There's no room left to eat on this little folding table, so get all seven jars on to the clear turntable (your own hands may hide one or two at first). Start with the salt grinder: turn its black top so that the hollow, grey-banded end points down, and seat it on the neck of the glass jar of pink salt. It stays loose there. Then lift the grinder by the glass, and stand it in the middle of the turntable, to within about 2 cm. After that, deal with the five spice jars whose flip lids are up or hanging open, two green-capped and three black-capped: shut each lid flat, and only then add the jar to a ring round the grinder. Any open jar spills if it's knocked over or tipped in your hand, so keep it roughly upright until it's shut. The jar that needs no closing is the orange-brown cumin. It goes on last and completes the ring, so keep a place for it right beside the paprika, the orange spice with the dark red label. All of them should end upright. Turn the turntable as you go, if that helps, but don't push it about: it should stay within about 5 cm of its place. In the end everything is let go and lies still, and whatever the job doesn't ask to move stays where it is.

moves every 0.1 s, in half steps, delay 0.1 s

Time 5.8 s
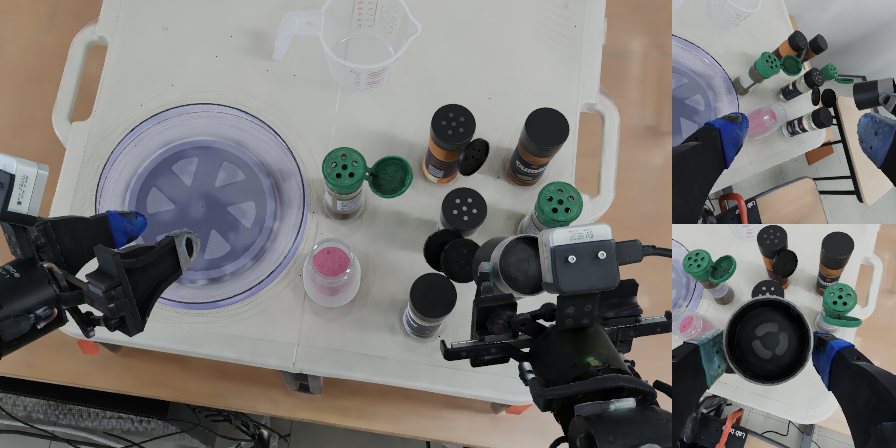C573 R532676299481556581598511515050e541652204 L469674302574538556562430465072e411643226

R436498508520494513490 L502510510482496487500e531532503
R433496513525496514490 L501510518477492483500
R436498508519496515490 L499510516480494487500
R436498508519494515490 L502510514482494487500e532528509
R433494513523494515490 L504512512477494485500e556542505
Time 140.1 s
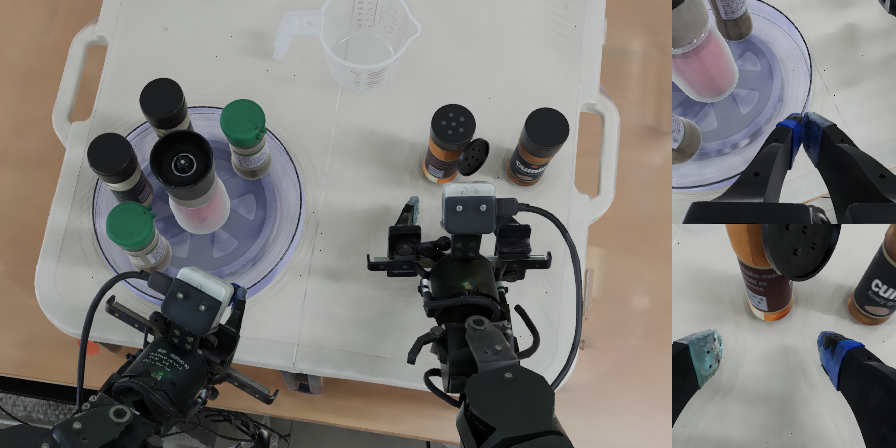C573 R528718325498549587600502501060e539660239 L477711300542553574588499452000e419653237

L488486490
L491488491
L491488491
L491488491
L489490492
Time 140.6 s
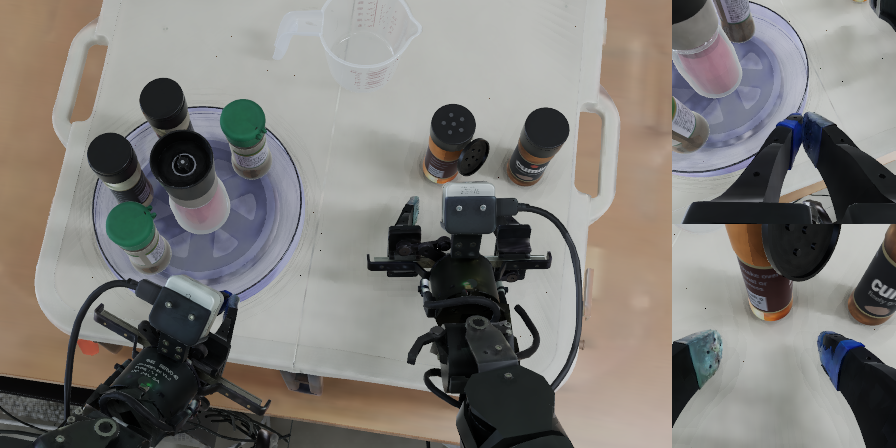C573 R528718325498549587600502501060e539660239 L476708297542553574588498452000e416651235

L491492497e499496484
L494498499e502500486
L496500501
hold
hold
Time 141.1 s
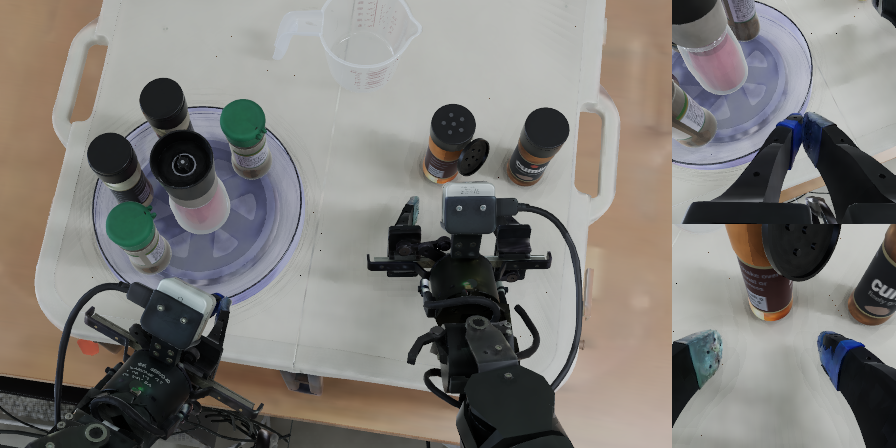C573 R528718325498549587600502501060e538660241 L474707297541553574588499452000e416650233

hold
R497502523
R497504545
R497498555
R496496553
R499500545
R498500541
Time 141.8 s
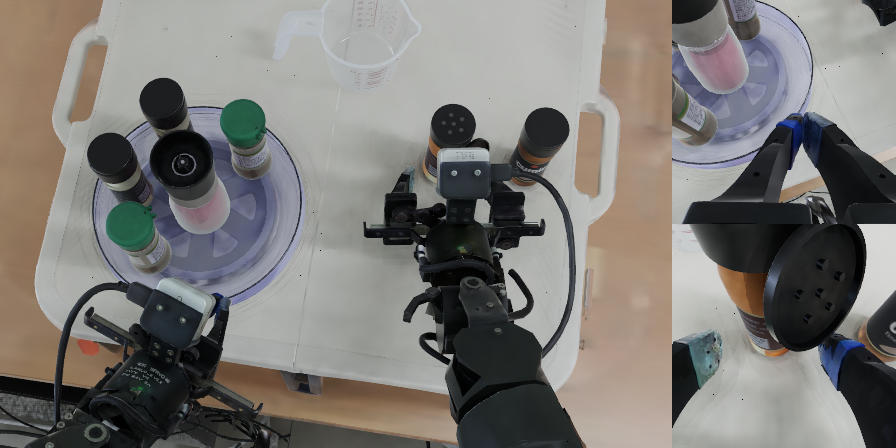C573 R527719334497550587600502502060e534658249 L474707297541553574588499452000e416650233

R500498526502500498460
R500496512502500498460
R501498504500500500460
R500500502500500500464
R500498502500500500464
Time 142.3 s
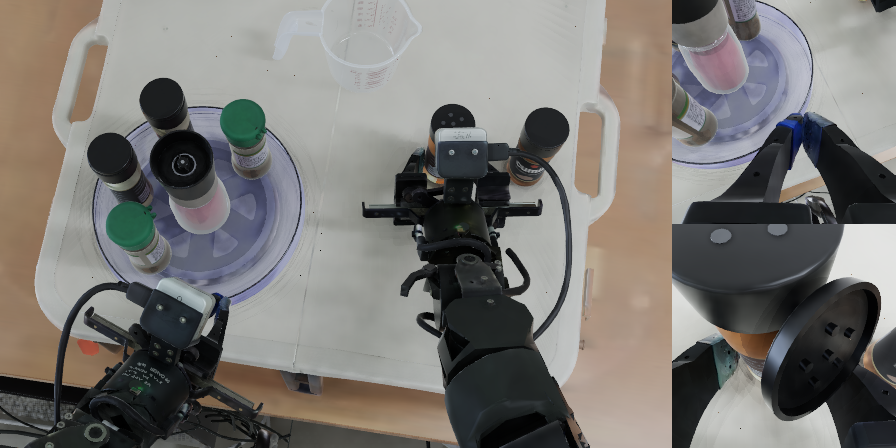C573 R527719338498549587600502502037e532657254 L474707297541553574588499452000e416650233

R500498500500500500464
R500490500
R500480502
R491486471502498500490 L508496497500514500540
R479496443502494500490 L517492495500526500540
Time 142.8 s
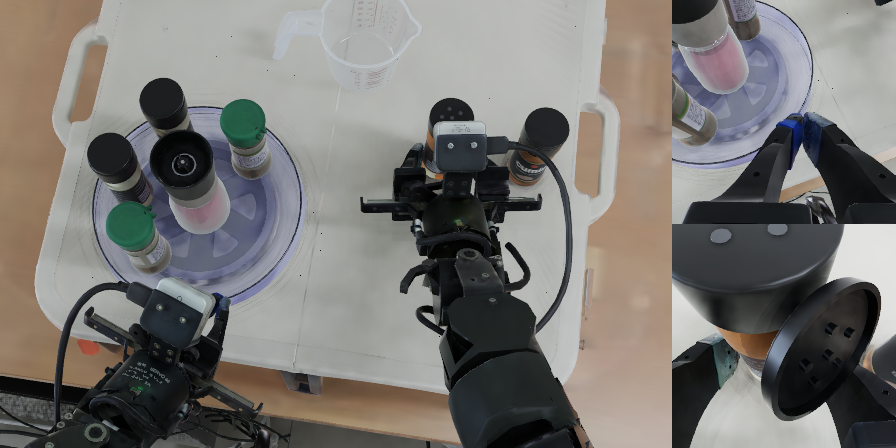C573 R526716339497549587600502502037e533657252 L475707296542553573587498451005e415650234

R476506437498494500490 L514490498500526502540
R476506437498494498490 L516488499502526500529
R476498435500492498490 L520490497502530500516e488492516
R477502441500492500490 L516492498502526500505
R478504437500494500490 L512490500502526500500
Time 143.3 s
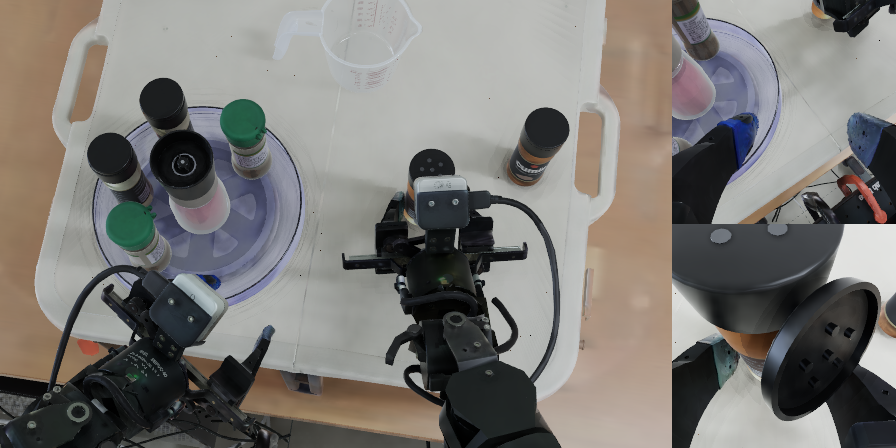C573 R520717323493549587600502507037e538660237 L480705295560553560572497431059e412647238

R475500433500494500490 L514488502502530502500
R475500441500492500490 L512492500502524502500
R476502439500492500490 L514492496502526502500
R476500435502494500490 L517492493500530502500
R477502441500494500490 L512492500502526502500
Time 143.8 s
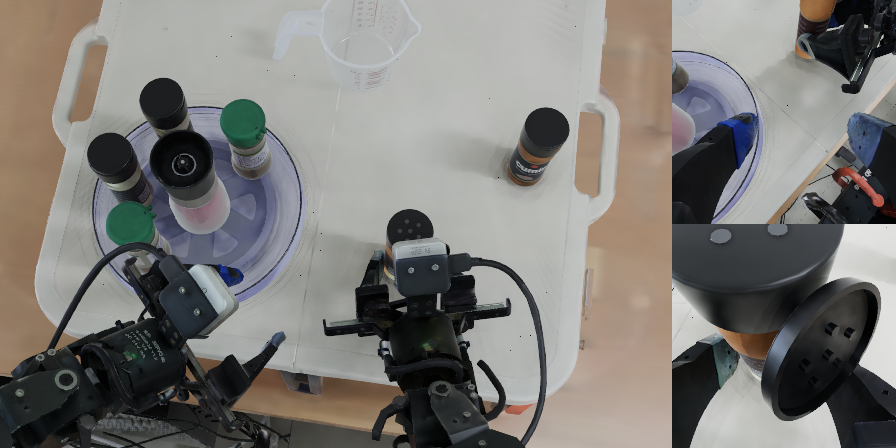C573 R515716309488549587599502512037e540660226 L485702294573552544553497415059e410646243

R477502445498494500490 L512494500502522500500
R482498450500494500490 L510498496500522502500
R481498454 L508496499500520502500
R486500460500496498490 L506498499502516502500
R490496475 L502502500502510502500
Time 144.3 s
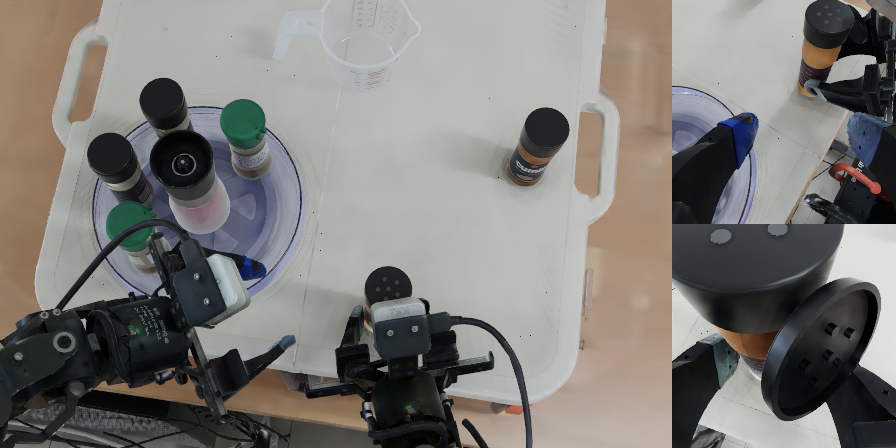C573 R510717297485550585599502516037e541659219 L488700294580551531538498407059e410646248

R496504488 L508498497500518502500
R500508498 L514494496500526500500
R500510498 L512492500502524500500
R498504500 L504500501500514502500
R496498503 L506498499500514502500
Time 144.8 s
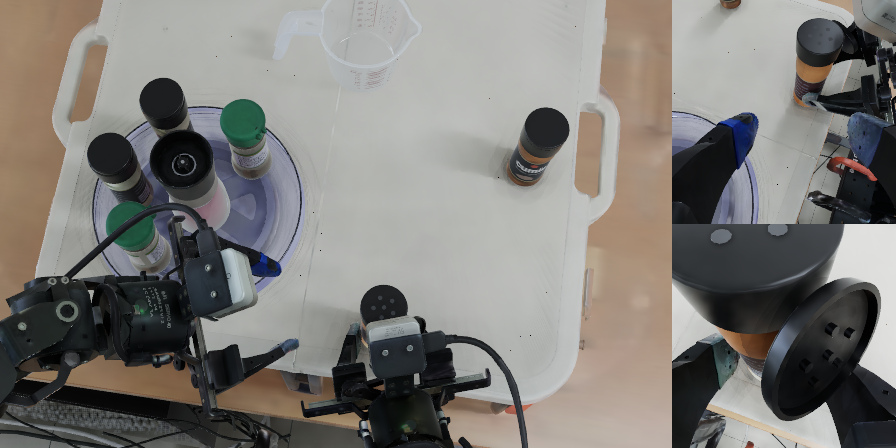C573 R510719295485550585599501517037e541658217 L490699293584552519523498403059e411646252

R499498504 L510496496500518500500
R499498504 L512496496502522500500
R499498504 L510498498502520500500
R497498505 L506498501500510500500
R497498505 Le498492514
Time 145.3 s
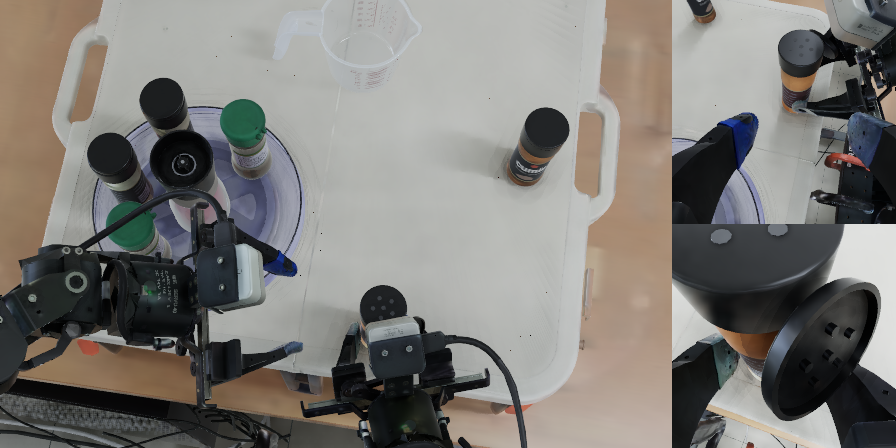C573 R510719295485550585599501517037e541658218 L492697293586551506508499400059e412646256

R498496502 Le496492511
hold
hold
hold
hold
hold
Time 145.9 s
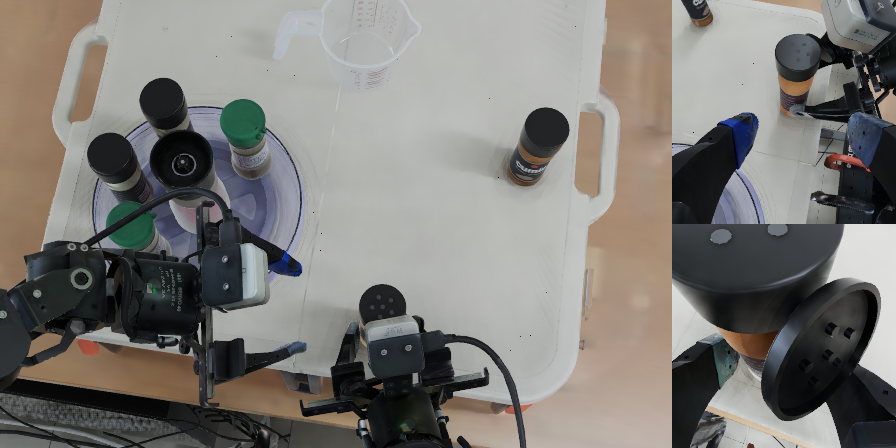C573 R510719295485550585599501517037e540659218 L493698292586551505507499400059e412645257

hold
hold
R500500500500500500519
R500500500500500500519
R500500500500500500517
hold
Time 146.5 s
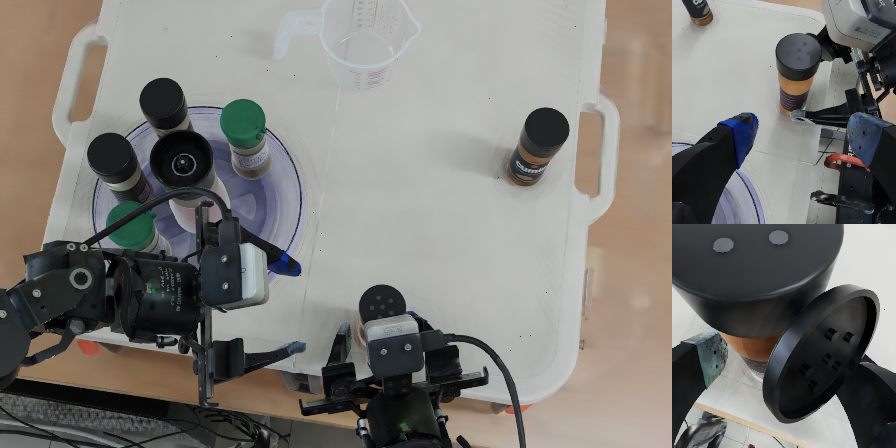C573 R510719296485549586599502517054e540658218 L493698292586551505507499400059e412645258

hold
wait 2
R504500475
R510498448
R513500429
R515500429
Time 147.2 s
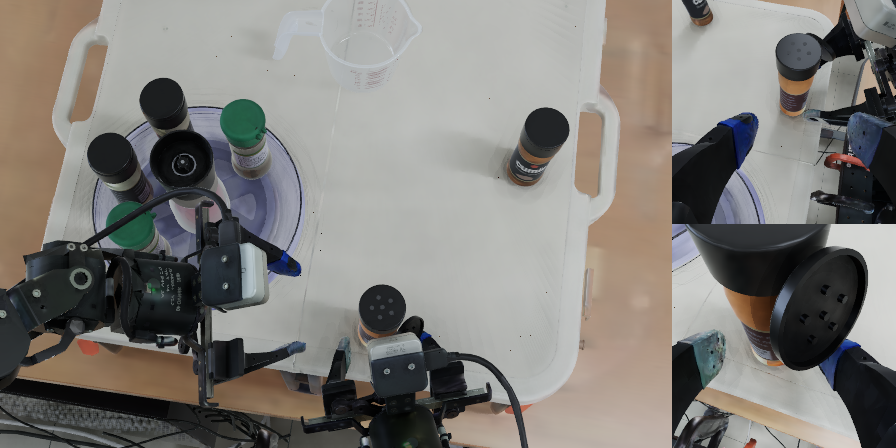C573 R510718290484548586598502517056e542657215 L493698292586551505507499400059e413646258

R521488456502488502460 L518524501e515506518
R531478479507476505460 L537546502e536522525
R534480497507482503460 L536542498
R534480499509482503476 L538542500
R530474497511474506492 L541550504
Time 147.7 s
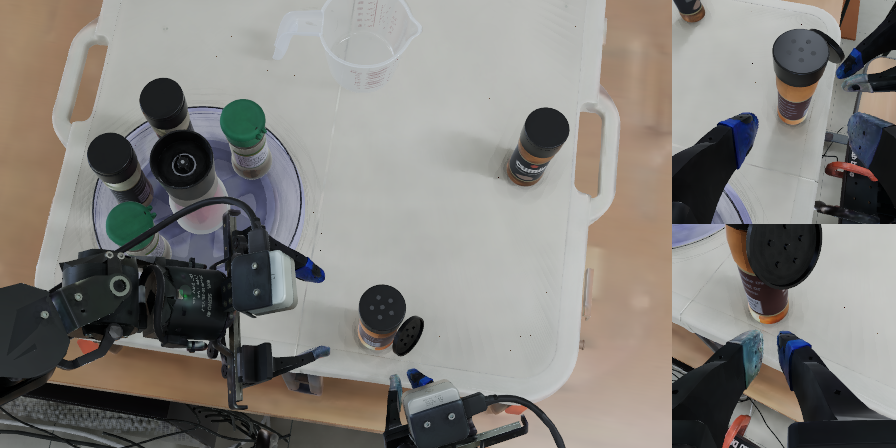C573 R515714282470545584595504531004e551651210 L498705293586551506508498400059e418649261

R532482499506482501500 L535540501
R535478505508482501500 L534534499
R535470501511472506500 L539534504
R547468501513468504500 L543534501e549514519
R549470500512468502500 L541526502e545510517
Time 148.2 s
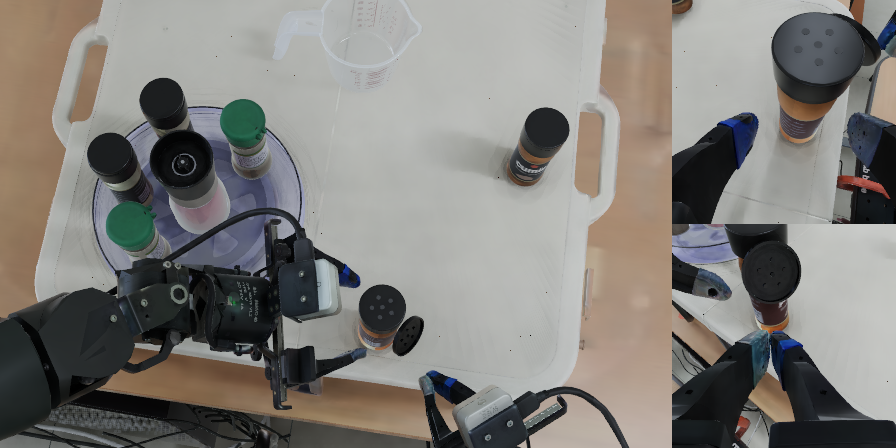C573 R521708281449535578585507552000e560645213 L507715294585552506508498400059e428654263

R542470499513468504500 L521516503500502502460
R542472497511468504500 L508506501500502502460
R540472500510468502500 L502500498502502500460
R537472504512470502500 L502500498502502500463
R524484508508484501500 L502500498500502500463
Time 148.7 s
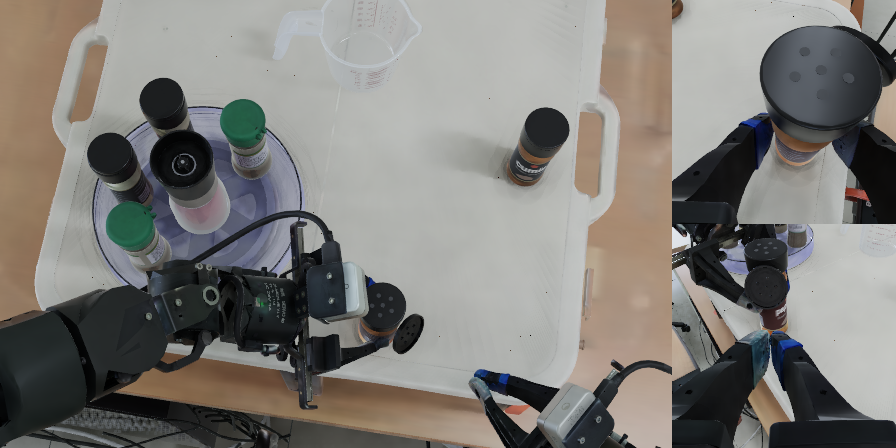C573 R530699280424522561563504578000e567641219 L512717294586551505507499400038e434655265

R502496516504492499500 L502498498500500500463
R486498516502492502500 L500496500
R483496519505492503500 L502496500
R486498516504494501500 L502494500
R488500514502494500500 L502494500
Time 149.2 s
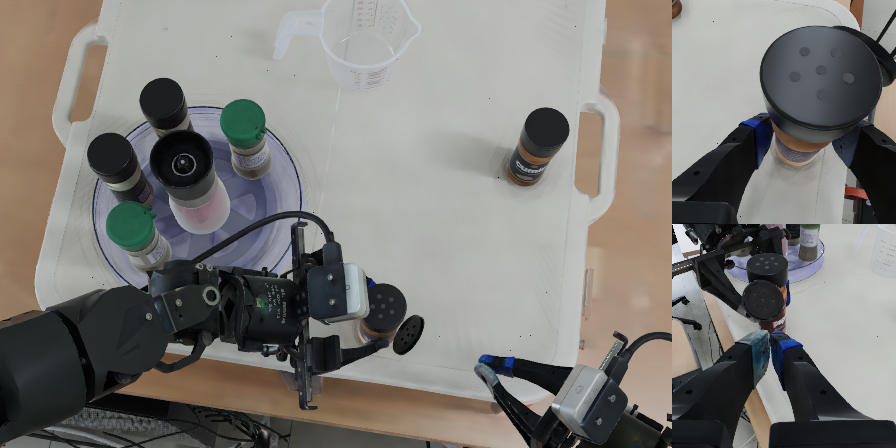C573 R529698283420520556558502582000e567642223 L511717294585552505507499400038e433655265

R490498514502494502500 L502494500
R490498514 L500494500
R495500509 L500490500500506498490
L502488502500512498490
Re506494509 L503490504500508500490
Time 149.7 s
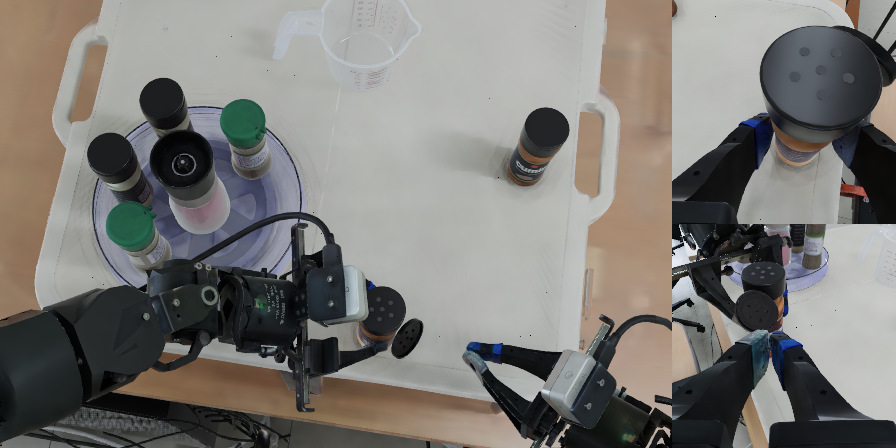C573 R527698285418519554555502583000e566643225 L511716293585552503504498400038e433655265

Re506494509 L501494506
hold
R505498503 L504496497
L504496497
L502496498
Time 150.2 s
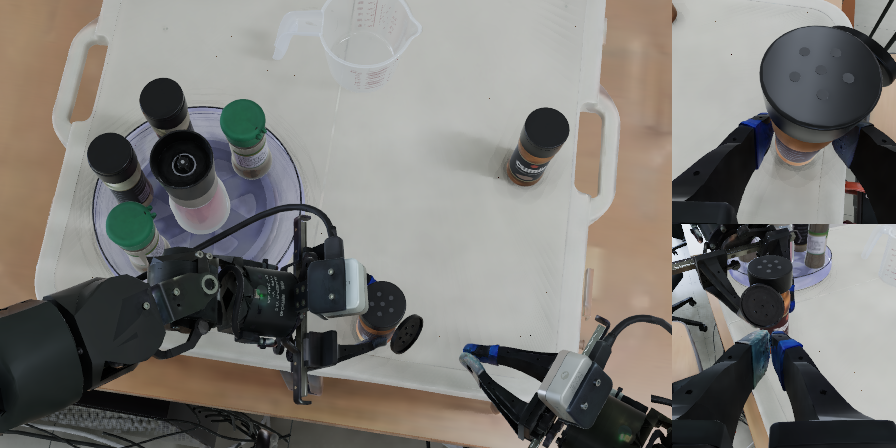C573 R526698284418519553555502584000e566643226 L511715294585553501502499400038e433654266

L502498500
hold
hold
hold
hold
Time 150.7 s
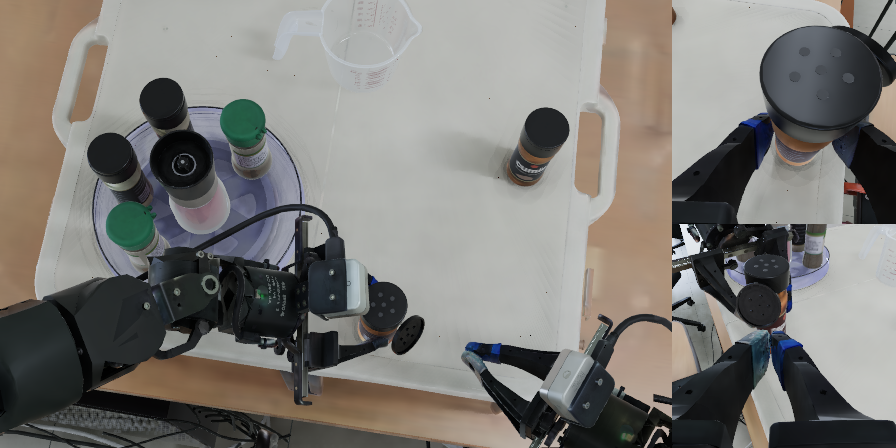C573 R527698285418519554555502583000e565644227 L511715294585552501502499400038e433654266

R489528506
R480556513
R479544509
R478538514
R475548518
R457538525
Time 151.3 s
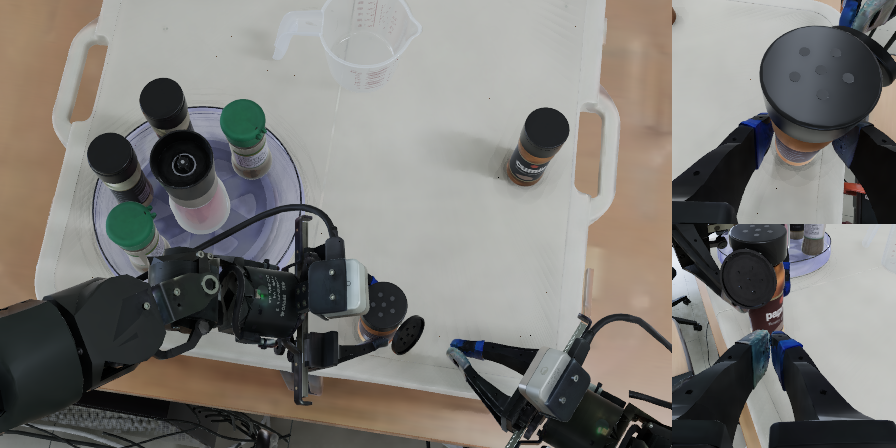C573 R524708287418519554556502583000e560650232 L511715294585552501502499400038e433654266

R452516530
R471492521
R489480508
R498474500
R503478493
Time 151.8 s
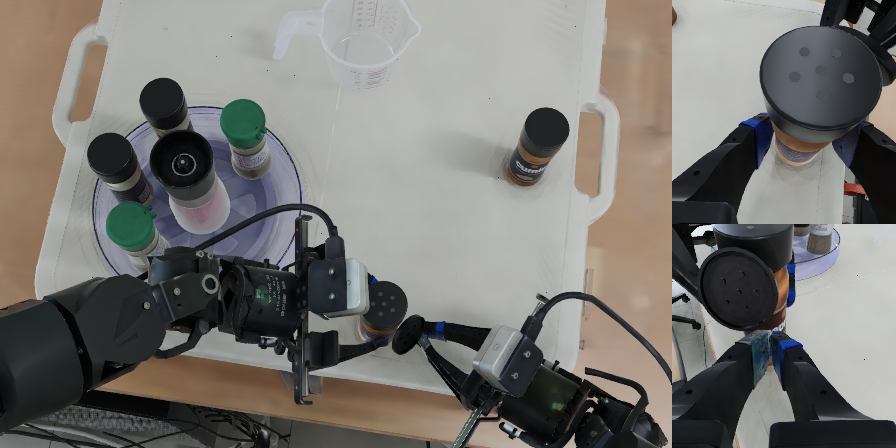C573 R517710291418521554555501584000e556652235 L512715294585552501502499400038e433654266

R501476492
R498474490
R498474488501498506500
R498472488501498508500e519484493
R497464492501500508500
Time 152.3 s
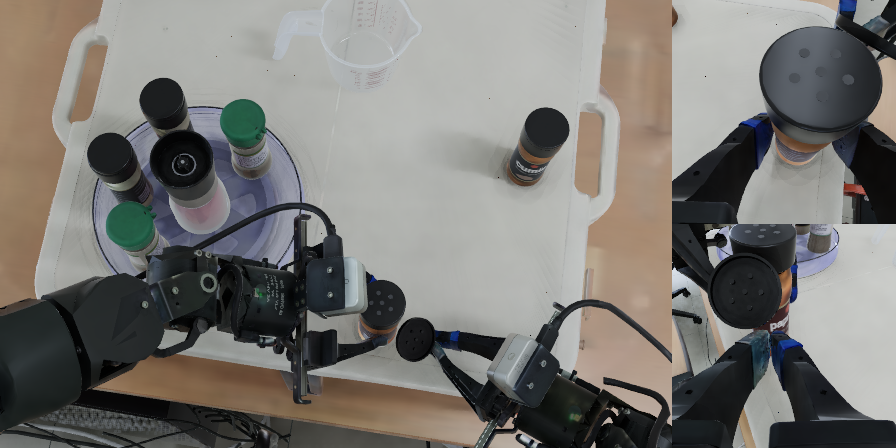C573 R520705289418521554556502583000e561648231 L511715294585552501502499400038e433654266

R495460493
R499460494
R501460494
R496458501
R493460505
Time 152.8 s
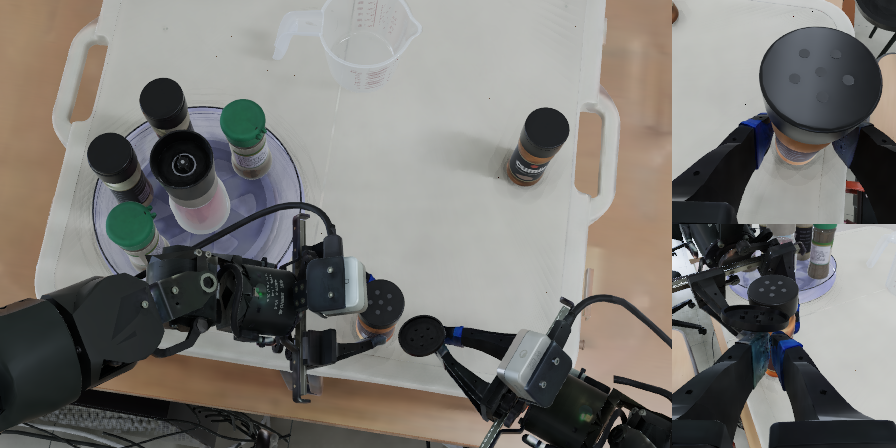C573 R519696288418519553555502584000e566644228 L511715294585553501502499400038e433654266

R484466513
R476472518
R469486523
R468496527
R466500528
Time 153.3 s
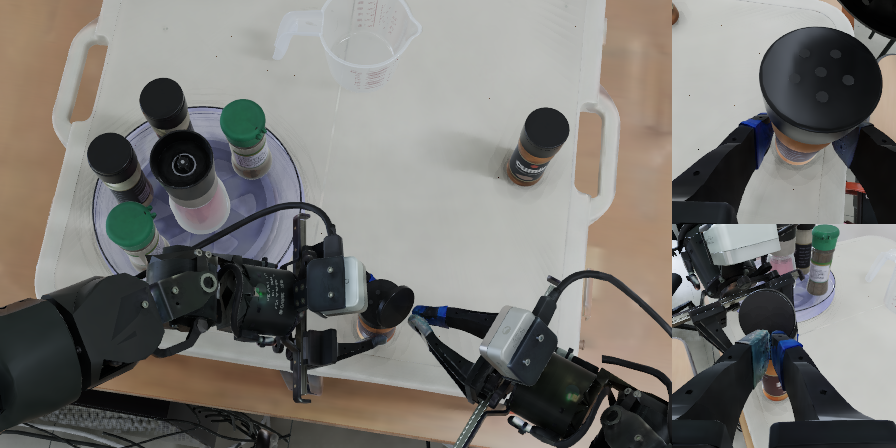C573 R513691292417520553554502584000e567642228 L511715294585552501502499400038e433654266

R467500523e489512522
R482510513e493510519
R490520504
R498516500
R498508498
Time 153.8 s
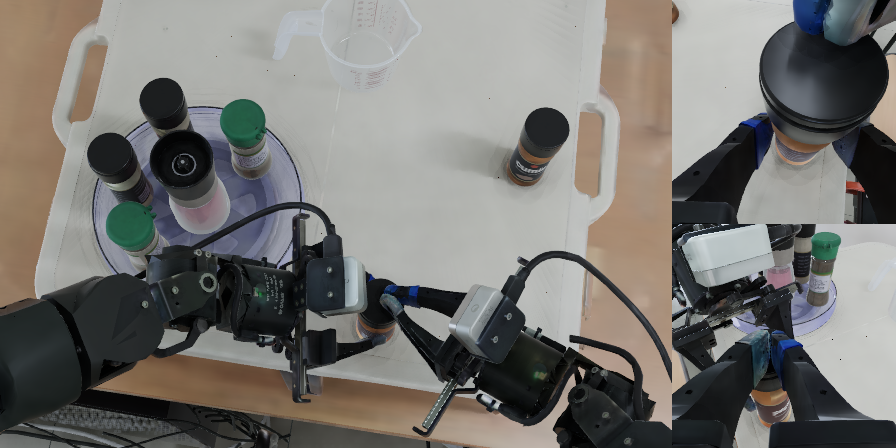C573 R509692296418517554555503583000e566644231 L511716294585553501502499400038e433654266

R500488498
R500470498
R529446479
R563434460
R549464466
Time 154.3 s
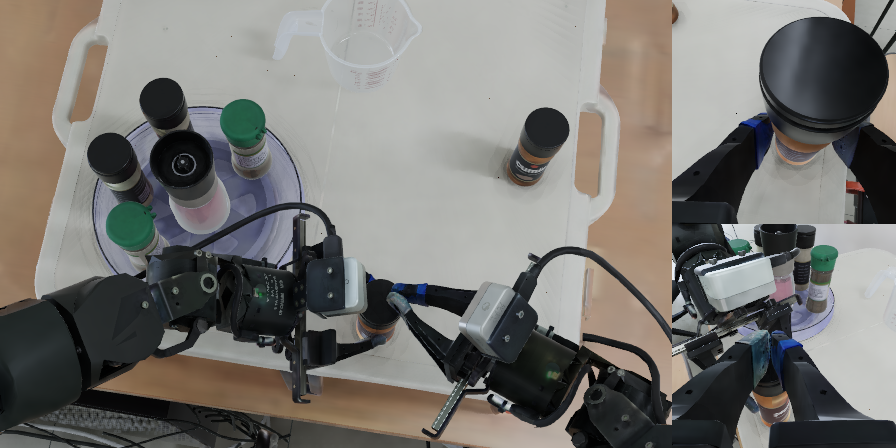C573 R513685294417518553555502584000e568640229 L511715294585553501502499400038e433654266

R516492485
R493498495
R495498497
R495500497
hold
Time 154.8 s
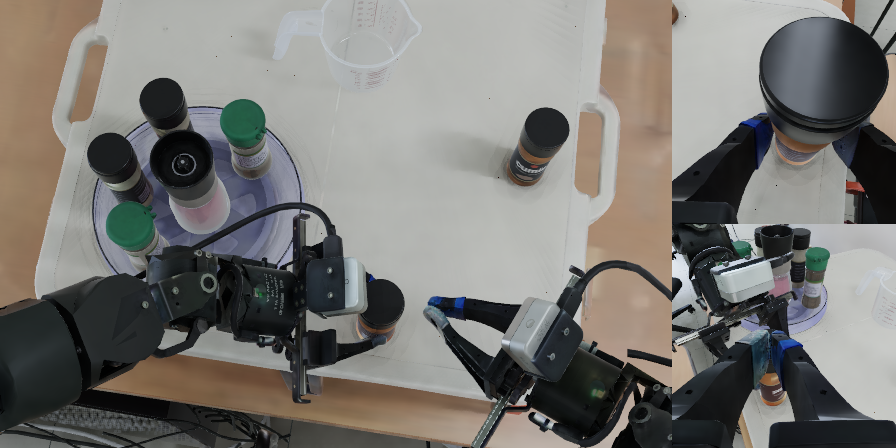C573 R517682291418519554555502584000e572634226 L511715294585553501502499400038e433654266

hold
hold
hold
R517510520497512496540 L492472503500492500490
R534518539493522495540 L485442506500484500490
R535518543493524495540 L483434509501484496490
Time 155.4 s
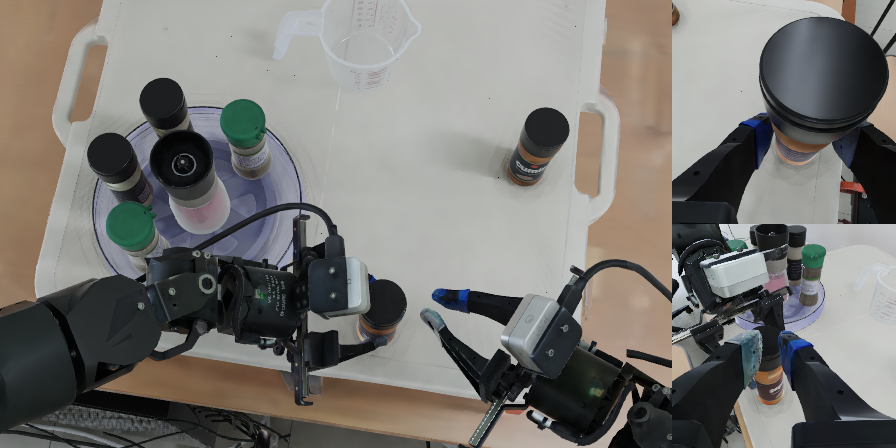C573 R519684294422521558560504580030e572635226 L510710294585553505507498400038e430653265

R540522546493526493530 L478458512504478497490
R545522556493530491517 L470476513502470500490
R537516545495524493507 L473490508500476500490
R538514547495524495500 L473492510500474500490
R545520554493528493500 L468492515500468500490
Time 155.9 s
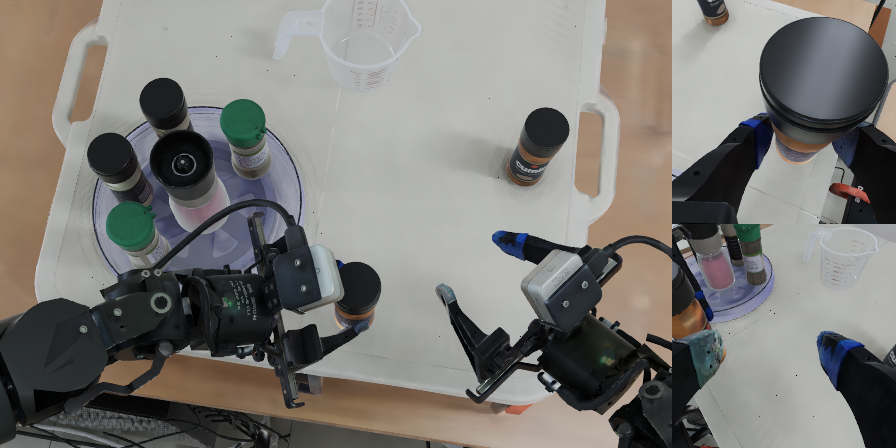C573 R527689303436530570575506566059e571637227 L505704296583552521525499403038e421652259

R538514547495524493500 L473494510500476500490
R538514547495524493500 L471496511500476502490
R543520554493528493500 L468492515502468500490
R537514545495524495500 L472494513500474500490
R537512545495524495500 L471496509498476500490
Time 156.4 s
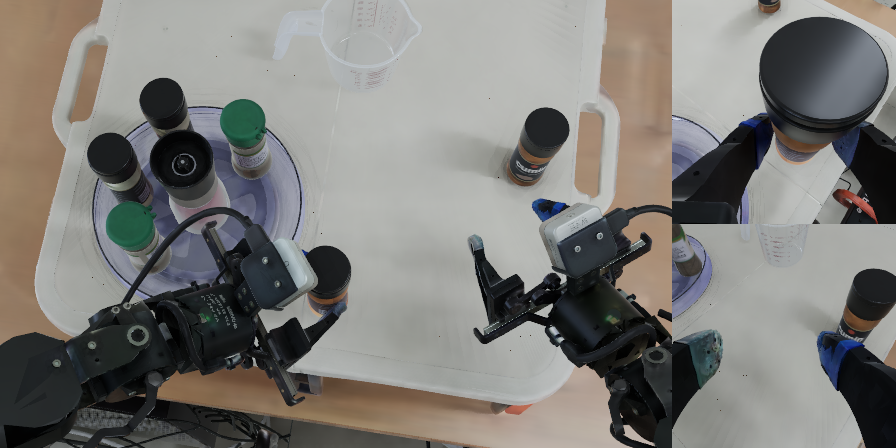C573 R537695314456539581589506546060e568642231 L498702298575552542550498413038e418651253

R545518554493530493500 L466492515502468500490
R538512547495524493500 L472494513502474500490
R538512547495524495500 L473496508500476500490
R547518553493530493500 L466492515502470500490
R538512547495524493500 L472492513502476502490
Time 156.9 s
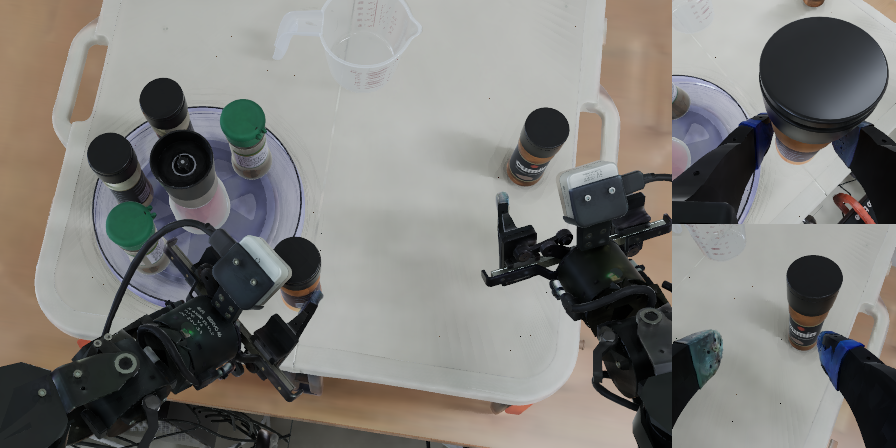C573 R546700324475547584596503527060e564645235 L491701301564552557568498426038e416651248

R516500526500510498500 L471494511500472502490
R507496509 L462492518500464500490
R507498505 L458492517502460500490
R505496505 L460490516502460500490
R505496503 L460490514500460500490e525514454
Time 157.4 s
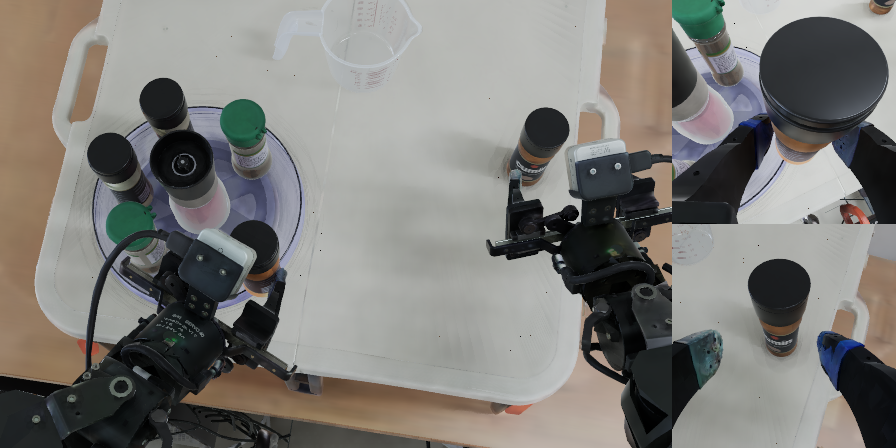C573 R549702327482549585598502520060e562647238 L481700304541553574588499453038e418652241

R503494504 L458488517502460500490e532516448
R503496504 L456496515502458500490
R503498504 L456502515500458500490
L468524513500472502490
L479540509500484502490e547514466
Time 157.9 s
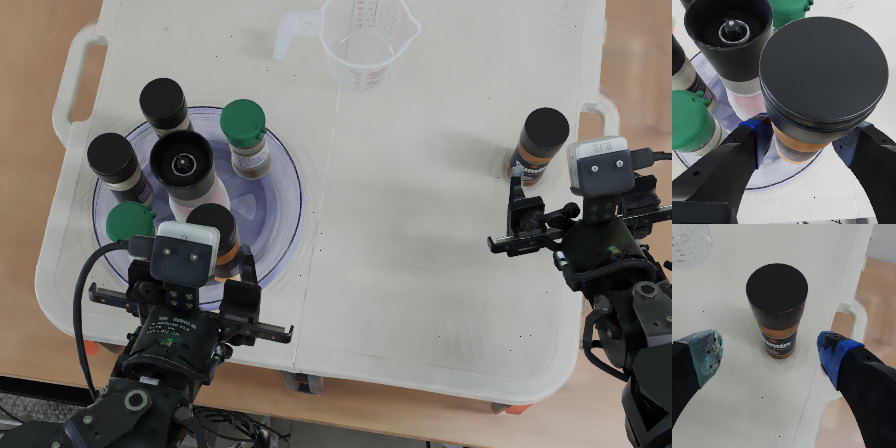C573 R549701328482549585598502520060e562647239 L473699308516552584599498483038e425655233

L483544505500490502490e551512462
L482536501500488502490
L484530502501492504490
L488522504501494504490
L492512503e526504484
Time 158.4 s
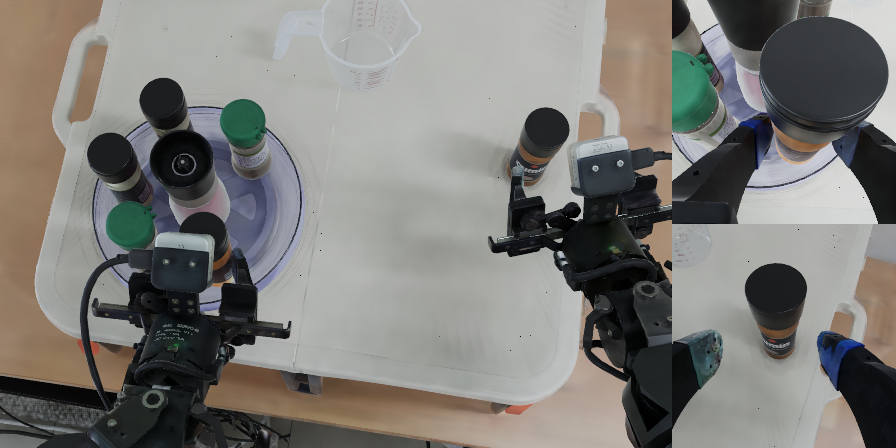C573 R549701328482549585598502520060e562647239 L471708308510553584599498489038e432658228

L495508505e528502483
L492514501
L492514499
L494512501
L496512503
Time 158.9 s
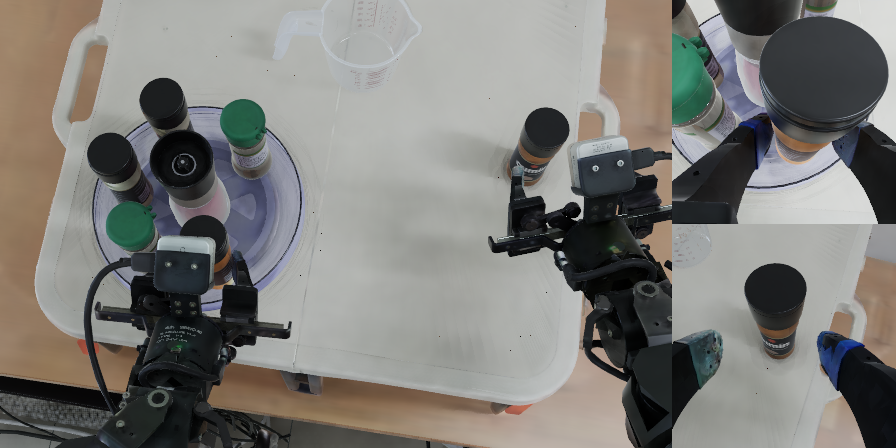C573 R549701328482549585598502520060e562647239 L470710308509552585600499490038e436658227

L494512501
L495504505
L495500505e510500496
L497498505e509500494
L494500503
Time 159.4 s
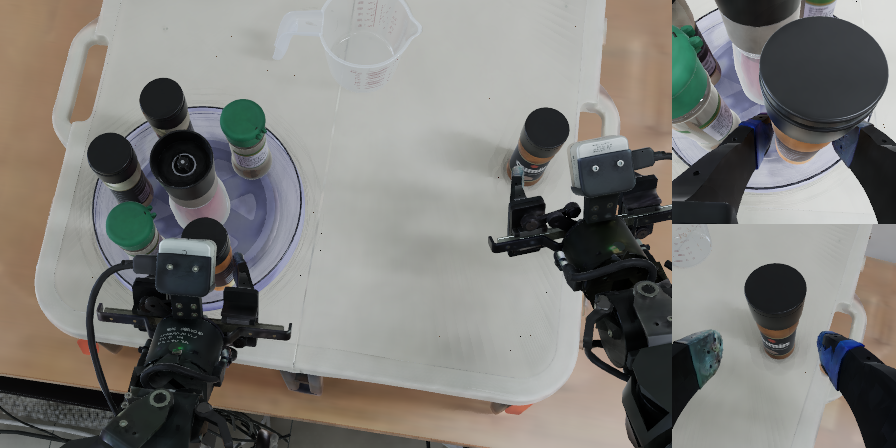C573 R549701328482549585598502520060e562647239 L470712308509552585600498490038e438658227

L496502501
L496502501
hold
hold
hold
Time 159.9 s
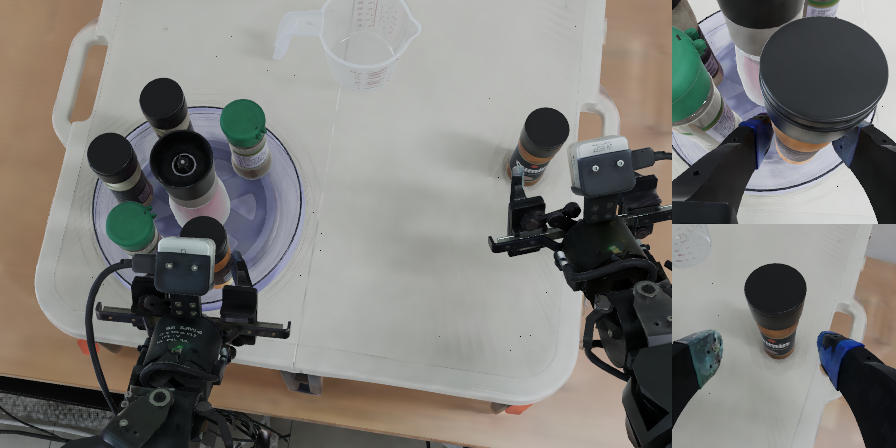C573 R549701328482549585598502520060e561647240 L470712309509552585600499491038e438659226

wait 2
R499522518 L500500500500500500516
R498544539 L500500500500500500516
R493538531 L500500500500500500514
R491528532
R492526540
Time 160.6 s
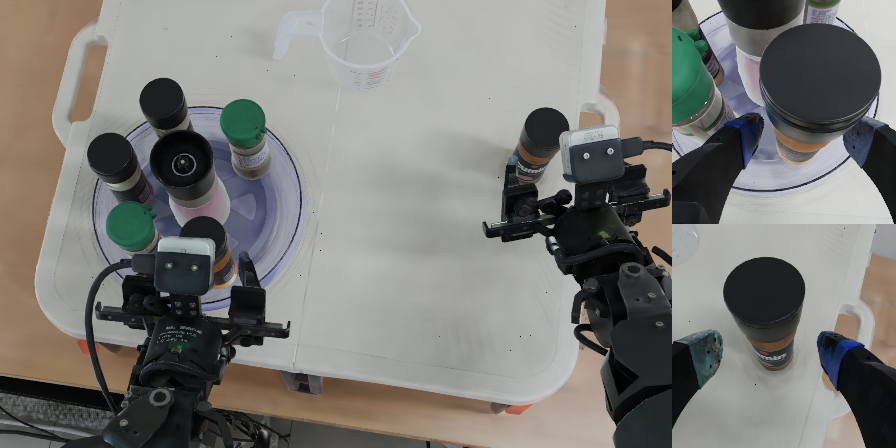C573 R550708334482549586598503519060e556650247 L470712309508552585600499491053e438659226

R492518528500500498460
R492506511500498498460
R496500501500498498460
R498502498500498500463
R498502498500498500463
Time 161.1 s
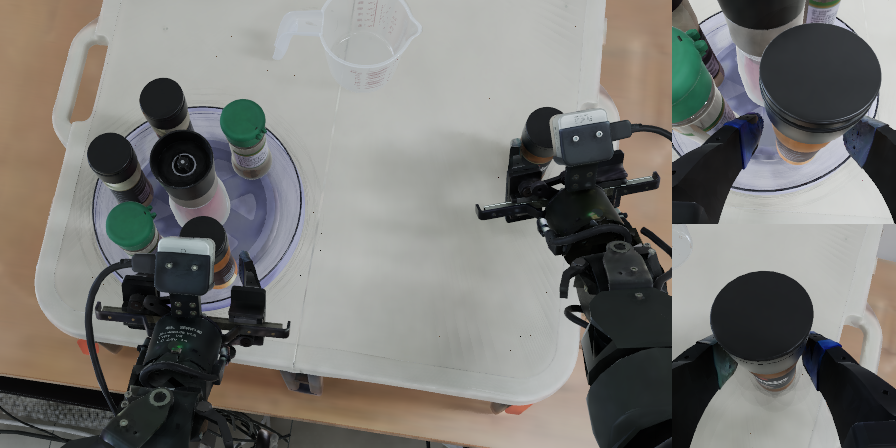C573 R548710338482549586598502519038e552650252 L470712309508552585600499491053e438658226

R498502498500498500463
R500492500 L499490480
R500484498 L496480460
R474470492502490500490 L497480454
R447464486500480502490 L498482462
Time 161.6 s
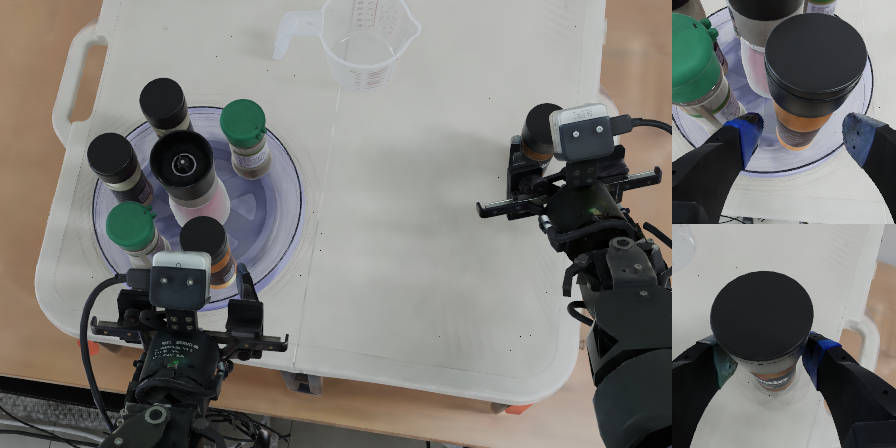C573 R547707338480549585597501522038e554649251 L469709303508552585600499492053e437656222

R433462484500476502490 L501482465
R456474489502484502490 L501488478e504488473
R455476485500482502490 L495484470500502500522e503482465
R445472482498478500490 L486474464500498498522
R432462482502472502490 L485470456500500500512
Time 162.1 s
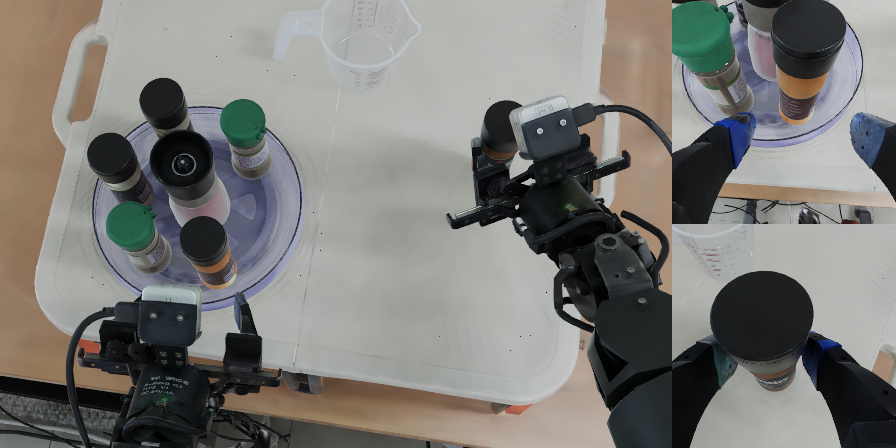C573 R534699335466550580592501539038e558648247 L468705295509552585600498491073e435652215

R451472487502480502490 L489478471
R455474487500482500490 L475488494
R447468484500478500490 L459492508e487488492
R433458486502474502490 L448492514e485488492
R454468493502482502490e498502500 L463496508
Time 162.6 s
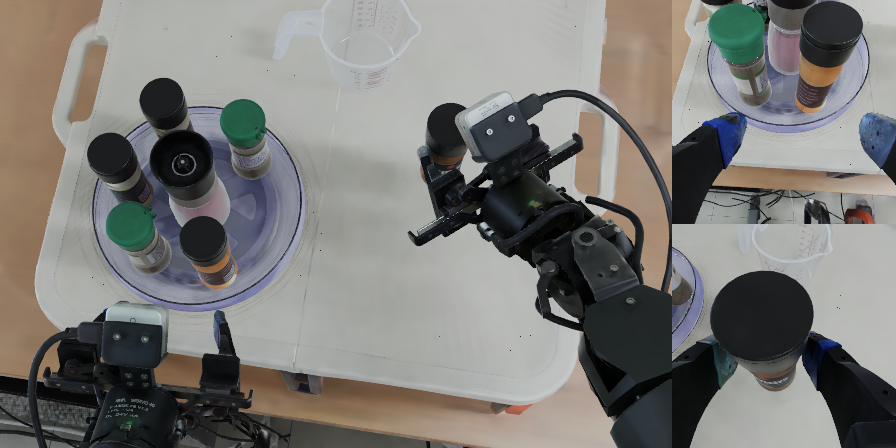C573 R522693331452550572584502554038e560646246 L462702293509552585600499490075e432648210

R454470491502482500490e496504503 L466498515
R448464490502480502490 L461502524
R431456485503472504490 L450504530
R452466493502482502490 L467502523
R450466492502482502490 L485502508
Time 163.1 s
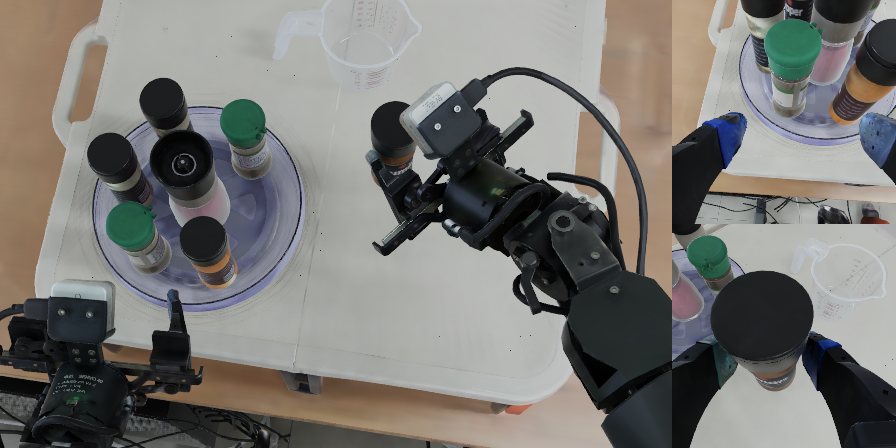C573 R508685328439549562572501569038e560646248 L452701299508551586600499491075e428647212

R441464487500478502490
R429454485501472504490
R450464492503480504490
R452466491503482504490
R443466487500478502490
